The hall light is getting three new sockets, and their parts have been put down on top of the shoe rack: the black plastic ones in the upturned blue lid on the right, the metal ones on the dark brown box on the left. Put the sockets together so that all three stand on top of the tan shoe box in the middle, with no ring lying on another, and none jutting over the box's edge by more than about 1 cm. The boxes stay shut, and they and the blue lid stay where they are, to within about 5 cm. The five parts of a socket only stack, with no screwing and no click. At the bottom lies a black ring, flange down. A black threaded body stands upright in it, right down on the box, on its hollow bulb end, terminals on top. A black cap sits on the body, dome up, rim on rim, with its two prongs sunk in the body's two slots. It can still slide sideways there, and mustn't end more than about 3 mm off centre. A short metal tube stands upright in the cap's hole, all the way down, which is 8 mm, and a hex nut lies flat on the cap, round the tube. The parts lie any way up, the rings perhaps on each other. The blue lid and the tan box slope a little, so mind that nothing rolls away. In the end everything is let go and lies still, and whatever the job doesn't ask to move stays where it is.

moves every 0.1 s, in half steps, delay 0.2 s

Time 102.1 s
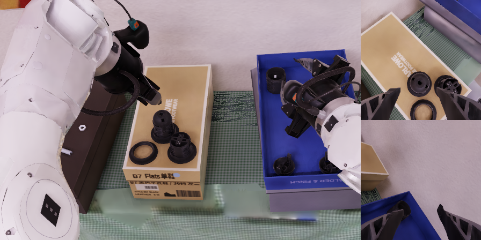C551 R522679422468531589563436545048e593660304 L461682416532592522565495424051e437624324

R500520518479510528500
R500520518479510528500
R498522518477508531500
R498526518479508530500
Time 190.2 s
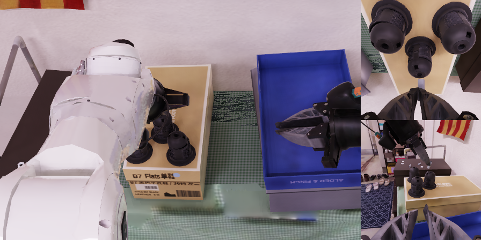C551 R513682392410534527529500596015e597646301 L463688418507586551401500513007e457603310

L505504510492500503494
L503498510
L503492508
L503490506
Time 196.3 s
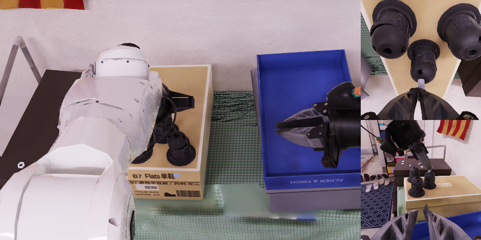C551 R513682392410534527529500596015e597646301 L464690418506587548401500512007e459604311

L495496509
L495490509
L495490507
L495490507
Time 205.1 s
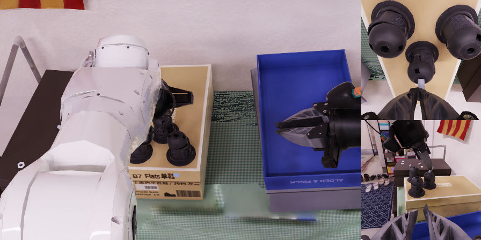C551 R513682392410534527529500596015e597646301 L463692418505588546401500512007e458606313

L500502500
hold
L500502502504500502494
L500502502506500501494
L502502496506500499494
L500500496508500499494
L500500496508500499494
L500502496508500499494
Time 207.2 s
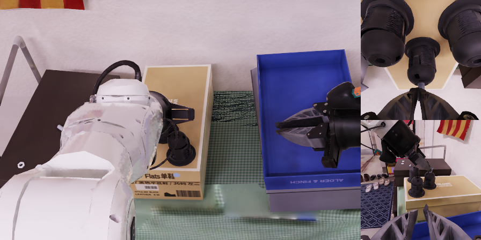C551 R513682392410534527529500596015e597646301 L463692418507574567401499512007e459601308

L500502496514500499494
L500502496512500499494
L500500496512500499494
L500500498512500497494
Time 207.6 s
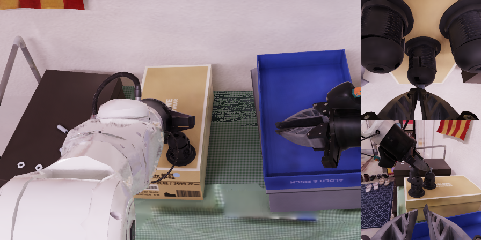C551 R513682392410534527529500596015e597646301 L463693418508567574401498512007e459600308

L500502496510500497494
L500504498
L500504498
hold
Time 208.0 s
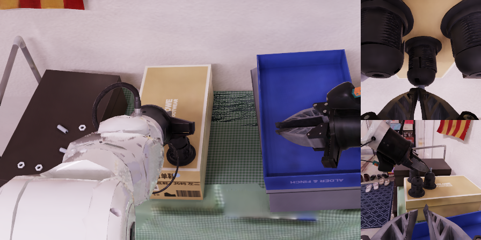C551 R513682392410534527529500596015e597646301 L463693417508562578401499512007e459600307

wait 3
L498500502
L496500502
L496500502
L494500503
L494500503
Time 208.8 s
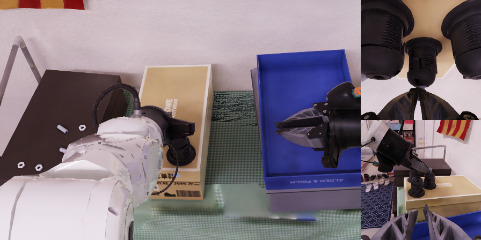C551 R513682392410534527529500596015e597646301 L463693417509562578401500512007e459600308

L496500502
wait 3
L496500500
L494500501
L496500500500500502514
L498500500500500500511
L500500500500500500507
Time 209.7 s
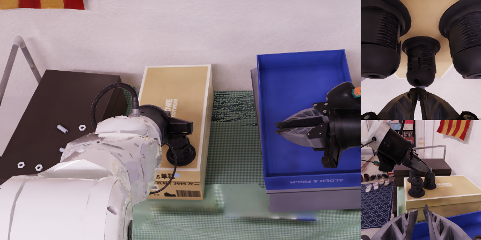C551 R513682392410534527529500596015e597646301 L463693418509562578401499512009e459600308

hold
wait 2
L499492492
L498482484
L494470477500496498500
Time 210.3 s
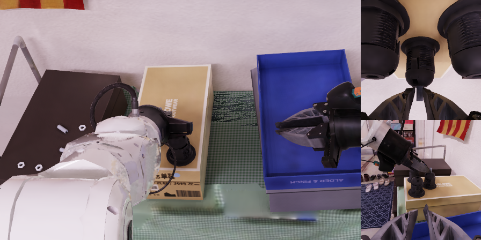C551 R513682392410534527529500596015e597646301 L462693417509562578401499512016e459599307

L491464473500494496500
L484472478497486488500
L476482484496478482500
L473494491494472479500
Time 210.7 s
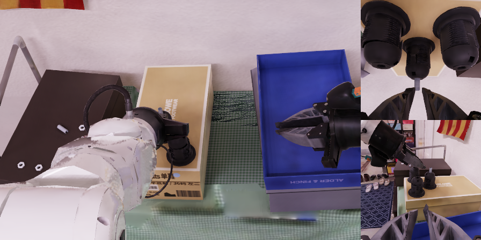C551 R513682392410534527529500596015e597646301 L460688412507563577400503506016e457596303

L473500493494470477500
L473500495494472477500
L471500495494472477500
L470500497494470477500
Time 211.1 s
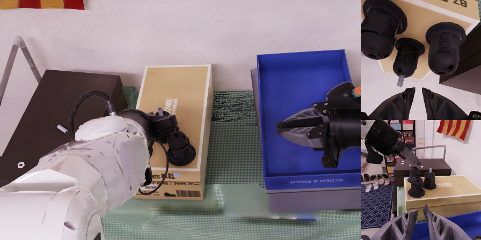C551 R513682392410534527529500596015e597646301 L454688410501567575403519484016e452594301

L471500495494470477500
L473500495494472477505
L471500495494472477505
L470500497494470477500
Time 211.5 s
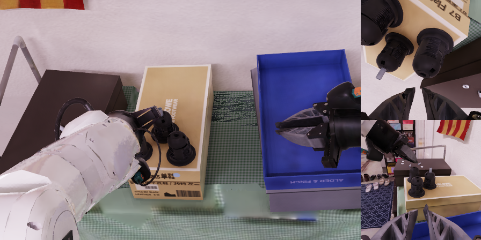C551 R513682392410534527529500596015e597646301 L447690408496571570413533462018e447594301

L472500497494470477500
L474500497494472477500
L471502495494472477500
L472502497494472477500
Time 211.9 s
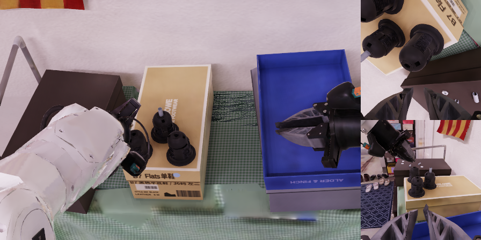C551 R513682392410534527529500596015e597646301 L441691407493576565431543442020e441595301

L472502497494470477500
L472502497494470477500
L469504495494472477500
L469504495494470477500
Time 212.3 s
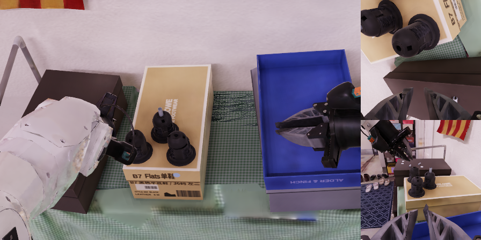C551 R513682392410534527529500596015e597646301 L434691406493580559453550427020e435596301

L467504495492470477500
L469504495492470479500
L470504497494470477500
L471506495494472477500e462516500
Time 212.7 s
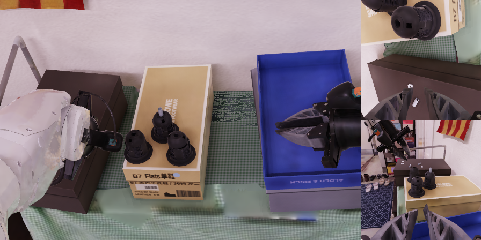C551 R513682392410534527529500596015e597646301 L428692404494585553479551416021e429598301

L467506495494470477500
L471506495494470477500
L469504495494470477500
L469504495492470477500
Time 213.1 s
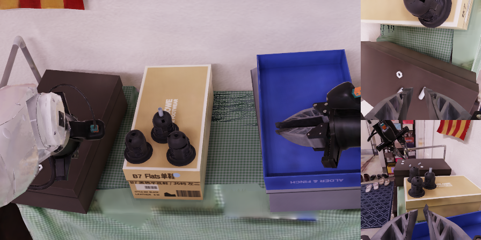C551 R513682392410534527529500596015e597646301 L422694403498588548506548412021e423601302

L469506495492470477500
L470506497494470477500
L469506495494470477500
L469506495494470477500
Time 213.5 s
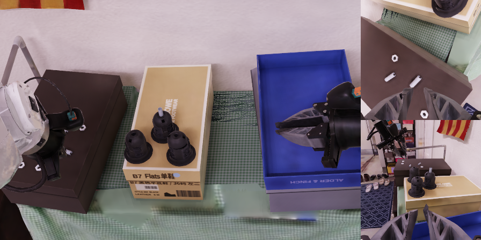C551 R513682392410534527529500596015e597646301 L415695402503590542533539414021e418605302

L469506495492470477500
L469506495492470477500
L469504495494472477500
L469506493494472477500
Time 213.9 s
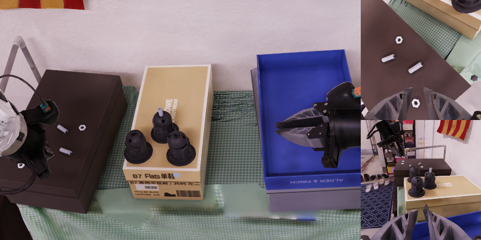C551 R513682392410534527529500596015e597646301 L409696401510592539557527422021e413609302

L469506495494472479500
L482504498495482486500
L486502497497486488500
L488502497497484488500
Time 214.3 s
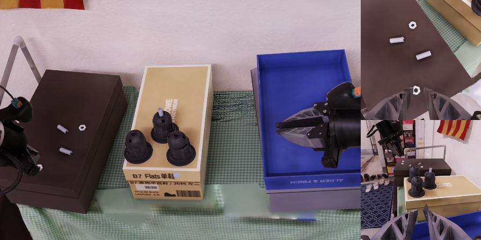C551 R513682392410534527529500596015e597646301 L404697399516592537573514433021e409613303

L484504498495484488500
L488502499497488490500
L486502499497488490500
L488502497497486488500
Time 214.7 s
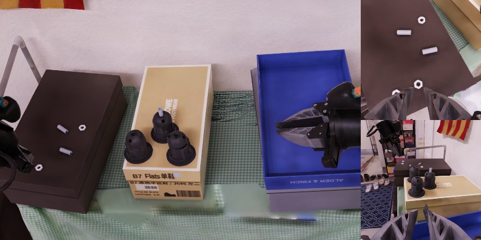C551 R513682392410534527529500596015e597646301 L401697399519591536580507440021e408615303

L488504497497486490500
L494502499499494494500
hold
hold
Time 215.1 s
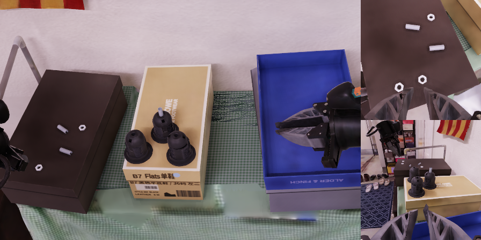C551 R513682392410534527529500596015e597646301 L399698398522591536585501447021e406617303

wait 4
L504512504498498500500
L509522507
L509532509500496500500
L511536513
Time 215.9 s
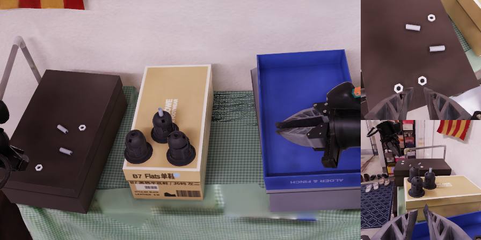C551 R513682392410534527529500596015e597646301 L400700399522591536585500448021e406618304

L511534509
L507528507
L505518508
L503512506
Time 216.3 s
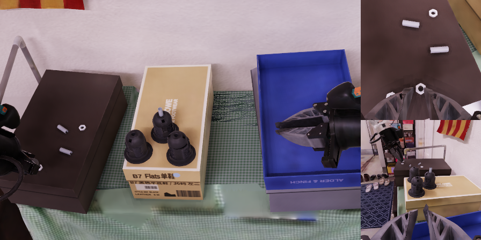C551 R513682392410534527529500596015e597646301 L401706401522590536586500449021e407620306

L502504504
hold
L500502500500500500479
L500502500500500500479
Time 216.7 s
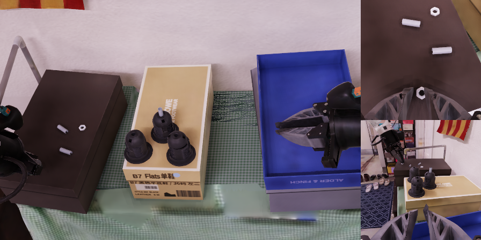C551 R513682392410534527529500596015e597646301 L402707402522590537586500449021e407622307

L500502500498500502490
L500502500498500502490
L500502500500500500490
L500496500
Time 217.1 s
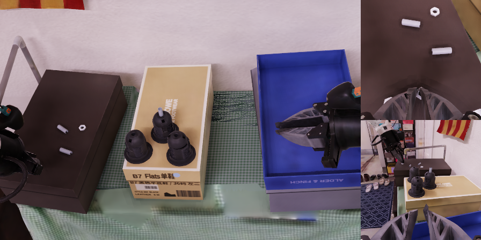C551 R513682392410534527529500596015e597646301 L402707402522591536586500449011e407621307

L500490498
L500482498
L500476500
L500474502
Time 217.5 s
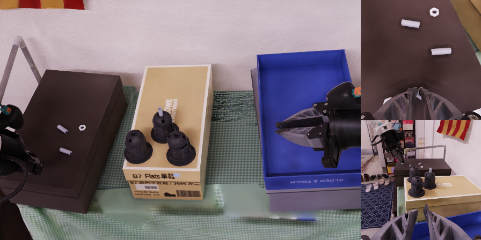C551 R513682392410534527529500596015e597646301 L402706402522591536586500449011e407621307

L500472502
L498480502
L498488502
L498494502
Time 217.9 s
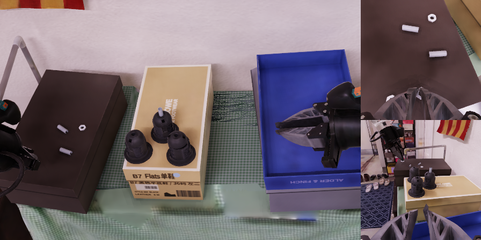C551 R513682392410534527529500596015e597646301 L402702402522591536586499449011e407620306

L500494502
L500494502
L500496500
hold
